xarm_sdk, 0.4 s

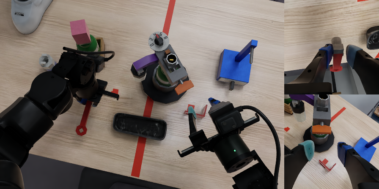R 245 -93 210, 73 42 -54, 59 -79 17, 37. L 228 171 57, -31 -4 -95, -11 -99 8, 17. Camera 128 11 821, 19 4 -98, 19 -98 0
right.set_servo_cartesian([245.4, -93.2, 210.0, 162.1, -55.7, 51.4])
right.set_gripper_position(343)
left.set_servo_cartesian([228.0, 171.4, 56.6, 175.3, 17.8, -7.6])
left.set_gripper_position(156)

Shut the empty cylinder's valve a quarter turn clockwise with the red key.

right.set_servo_cartesian([250.1, 31.3, 225.7, 146.8, -41.6, 77.3])
right.set_gripper_position(297)
left.set_servo_cartesian([232.2, 167.8, 64.3, 163.4, 17.5, 14.8])
left.set_gripper_position(0)
